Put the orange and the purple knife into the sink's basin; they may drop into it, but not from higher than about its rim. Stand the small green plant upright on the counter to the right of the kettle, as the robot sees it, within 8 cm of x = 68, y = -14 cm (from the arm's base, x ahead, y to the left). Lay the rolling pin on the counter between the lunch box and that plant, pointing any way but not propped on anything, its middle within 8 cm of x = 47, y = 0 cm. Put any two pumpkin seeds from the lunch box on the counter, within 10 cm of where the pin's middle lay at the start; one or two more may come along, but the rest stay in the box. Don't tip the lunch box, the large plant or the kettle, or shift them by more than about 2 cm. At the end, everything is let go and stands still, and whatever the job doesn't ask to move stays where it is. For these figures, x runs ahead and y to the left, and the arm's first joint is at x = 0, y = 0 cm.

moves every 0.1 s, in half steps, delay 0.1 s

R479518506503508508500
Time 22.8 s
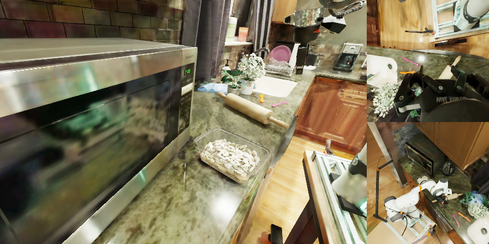C528 R621534433528595512450525417088e682458337

R458538512505514515500
R422570523509526529500
R397596531510536540500
R381614538511544546500
R374622540511548549500
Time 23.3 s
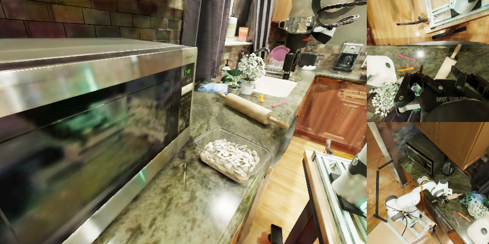C528 R607545437512598515435520426088e678457341

R378618538511548549500
R384612538511546546500
R406588530507538538500
R427568524505532531500
R453540515504522520500
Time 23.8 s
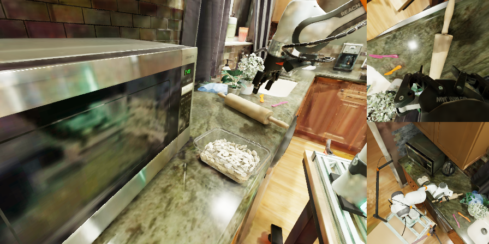C528 R588564443491597522416504446088e668453349

R471518509502514513500
R483504501501508508500
R487498500500504506500
R490496499
R491496498
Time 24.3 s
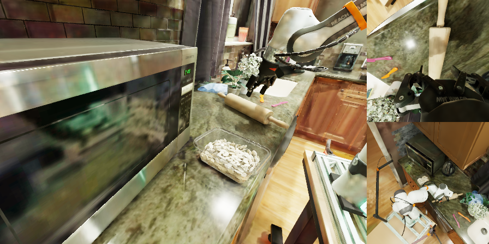C528 R585567445488597523413502450088e665453352

R493498496
R494498498
R497500497
hold
hold
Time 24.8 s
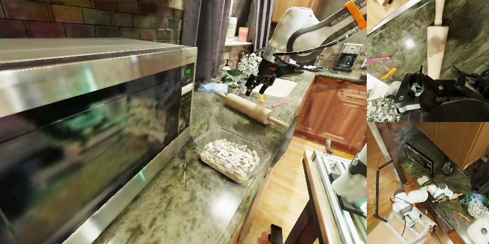C528 R584567445487596523413500451088e664453353

hold
R497520503
R495542506
R492566512
R490584518498498499500
R492582522
R495572525
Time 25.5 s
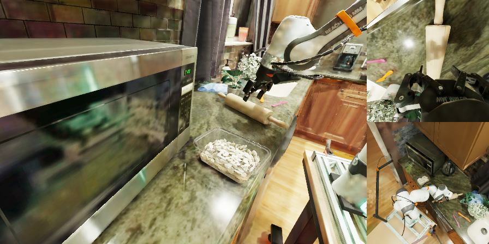C528 R583577445486596523413499451088e659452357

R495560525
R493550523
R496532520
R496520517
R497508516
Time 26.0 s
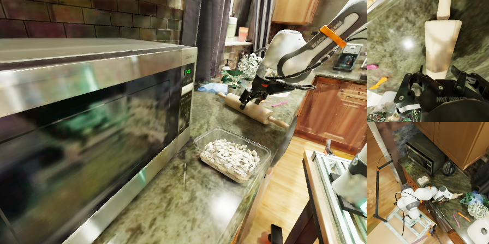C528 R582585446486596523413499451088e652453363

R497502516
R497500516
R497500516
R498500514500496497460
R499502510500496497460
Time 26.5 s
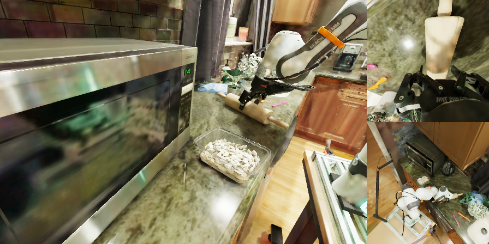C528 R582585448486596523413500451086e651453364

R502502504500496497460
R503502500500498497460
R503500497498500499460
R503500497498500499460
R503500497498500499460
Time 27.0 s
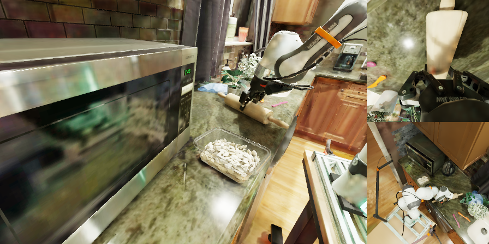C528 R581585449486596523414500450065e650453364

R503500497
R503500497
R503500497
R503500497
R500482494
R495464493
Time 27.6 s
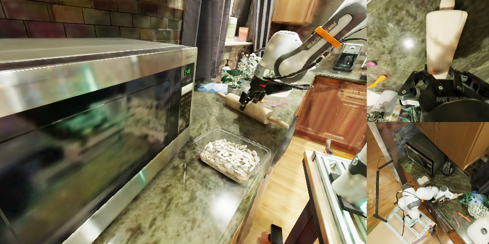C528 R581585448487597523414501450065e651453364

R491450492
R488438492
R485440495503500505490
R484446500505500507490
R486456504506500508490
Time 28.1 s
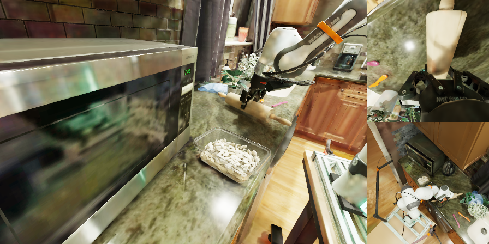C528 R582581447490597520414501449065e652453363

R488464505506502505490
R488466505506502505490
R489468507506502505490
R492470506506502505490
R496476507505502504490
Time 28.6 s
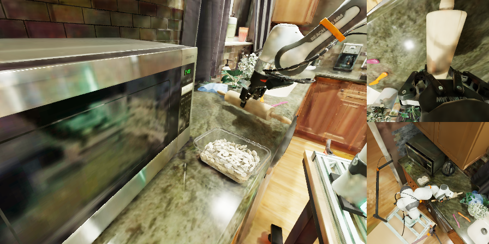C528 R580579447488597522414501448065e654452361

R502486504
R503496503
R504504501
R503508500
R503508500
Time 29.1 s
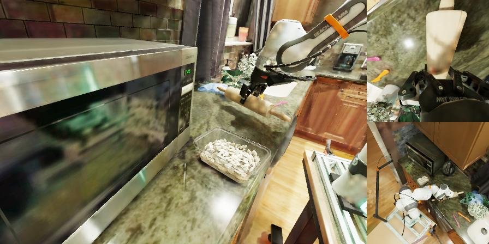C528 R580576447487596523414500450065e656452360

R503508500
R503506500
R502506501
R499504502
R497502503
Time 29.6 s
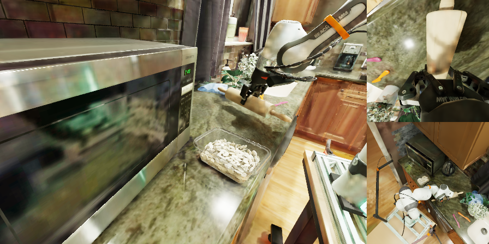C528 R580577447487597523414501449065e655452360

R497502503
R497500503
R497500503
R497500503
R497500503
R483500480502492501490
R467498456502484501490
R442500414500472503490
R425500378499460502490
R414496351499452502490
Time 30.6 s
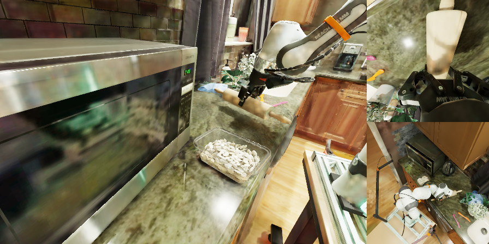C528 R573578439486596522419502442065e655452359

R412492338497446503490
R416490339499446504490
R419488345499446504490
R437496370497452503490
R450504395497458503490
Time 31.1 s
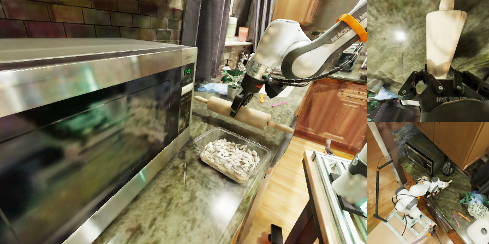C528 R556578412480596518441503419065e655452356

R470516430497472503490
R484526455497482503490
R492536472496490502490
R496542483496494502490
R496532489496494502490
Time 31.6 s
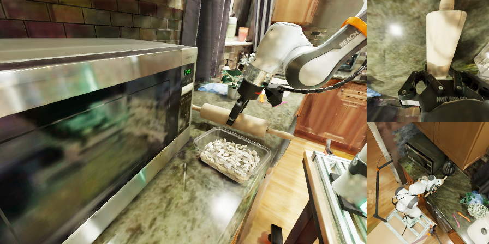C528 R552582403478596515449502414065e653452356

R498520490496496502490
R498508490496496502524
R498500493496496502524
R498500493497496500524
R502502491497496500516
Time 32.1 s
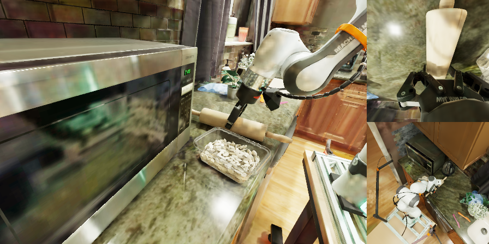C528 R551583403476596515450501414082e650452358

R506508490497496497506
R509508489
R511508493
R511508496
R510506498
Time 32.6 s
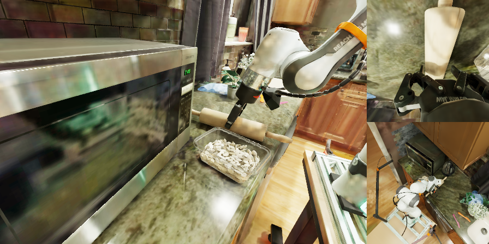C528 R551584402476596514451500413088e650452357

R507504498
R504502498
hold
hold
hold
